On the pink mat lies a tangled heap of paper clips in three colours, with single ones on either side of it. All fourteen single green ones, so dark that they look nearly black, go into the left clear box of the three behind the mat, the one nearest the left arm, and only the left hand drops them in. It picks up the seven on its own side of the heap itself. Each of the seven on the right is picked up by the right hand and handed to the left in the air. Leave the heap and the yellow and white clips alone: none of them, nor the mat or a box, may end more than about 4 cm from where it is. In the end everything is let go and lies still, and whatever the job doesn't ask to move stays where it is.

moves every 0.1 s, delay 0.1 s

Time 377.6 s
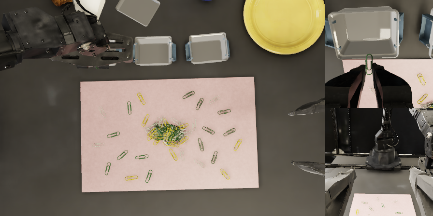C586 R543633247400492498498498600063 L465699285495600497600505500007

L501489515502492496500
L501490512502493496500
L502490508502496496500
L503493507502496496500
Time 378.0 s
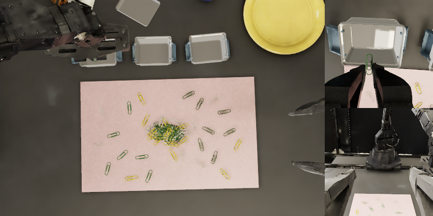C586 R543633247400492498498498600063 L464698288496600497600504509007

L503496506502495496500
L502498507501494497500
L501498505501496498500
L502496504501497498500
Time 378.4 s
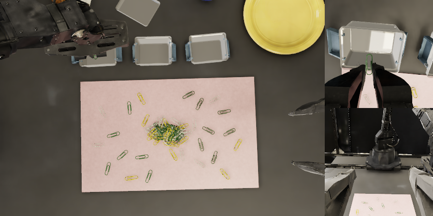C586 R543633247400492498498498600063 L464699290497600498599503513007

L502496502
L502496502
L503497502
L503497502
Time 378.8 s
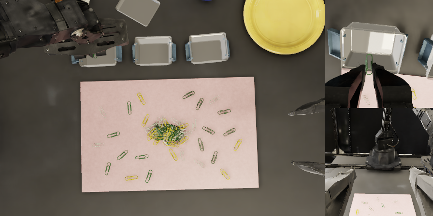C586 R543633247400492498498498600063 L464699290497600498599503515007

L503497502
L502496502
L501497501
L501497501
L501497501
L501498501
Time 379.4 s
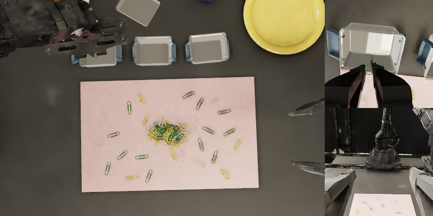C586 R543633247400492498498498600063 L464698290498600498599502515007

hold
L501498501
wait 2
L501507501
L502512502
L502513502
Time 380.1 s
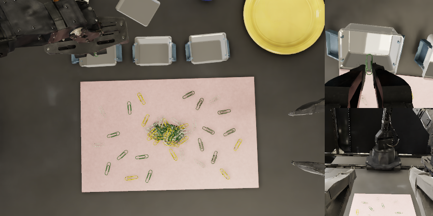C586 R543633247400492498498498600063 L465698291500600499599500516007

L499515501
L498517499
L497517497
L495517497
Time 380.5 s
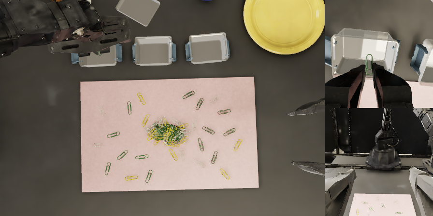C586 R543633247400492498498498600063 L466701292501600500599499516007

L495517498
L496517497
L496515497
L495512496
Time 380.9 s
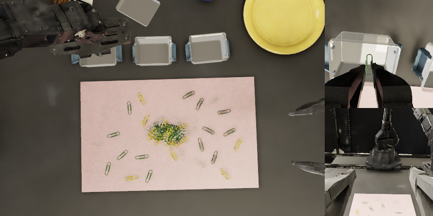C586 R543633247400492498498498600063 L466704292501600500599499516007

L495510497
L495508498
L496508497
L496508497
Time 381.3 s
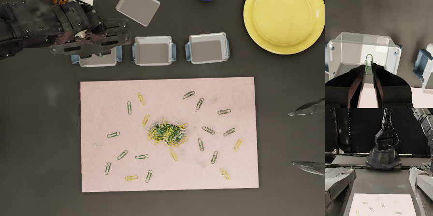C586 R543633247400492498498498600063 L466704292501600500599499516007

L497507497
L498504498
L499502499
hold
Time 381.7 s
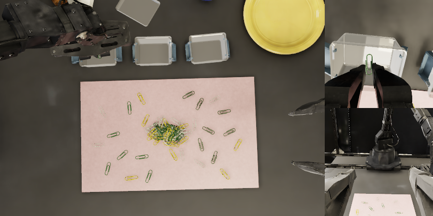C586 R543633247400492498498498600063 L465706291499600499599501516007

hold
L500500500500500500515
L500500500500500500515
L500492499500498500510
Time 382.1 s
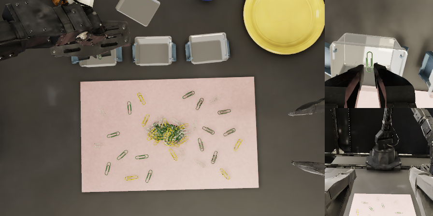C586 R543633247400492498498498600063 L465706291499600499599501516015

L501484499500495500500
L506472492500495499500
L512460486501496498500
L520466475501500497500
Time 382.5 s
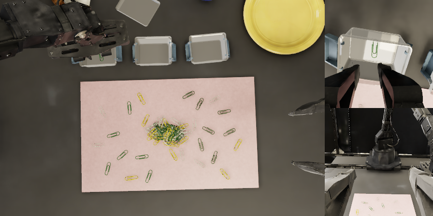C586 R543633247400492498498498600063 L464703289497600497598504521020

L524478466501504497500
L525487463501506498500
L525495464501506498500
L524503465501505498500
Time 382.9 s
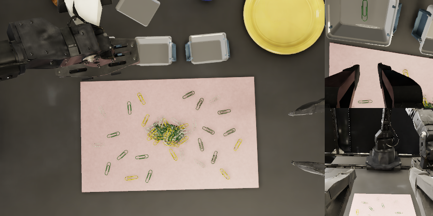C586 R543633247400492498498498600063 L470697278497600498598503518020

L523510465501504499500
L517507477501503499500
L516511480501503498500
L515514483501502498500
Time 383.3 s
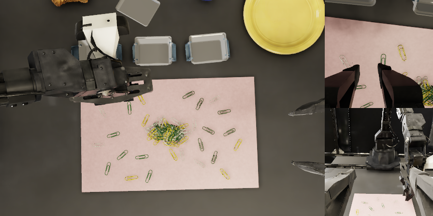C586 R543633247400492498498498600063 L475701268497600498599503513020

L515516481500503499500
L512512483
L510511489
L508511495
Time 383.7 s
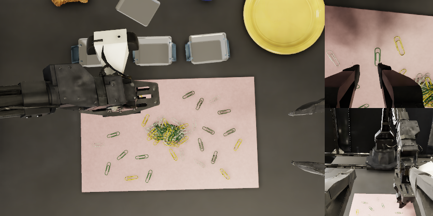C586 R543633247400492498498498600063 L478707263497600498599504511020

L507510497
L505508497
L504507497
L502506496
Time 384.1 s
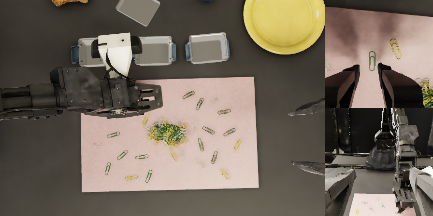C586 R543633247400492498498498600063 L479711262498600498599502511020

L501507496
L501507497
L500507497
L500504497
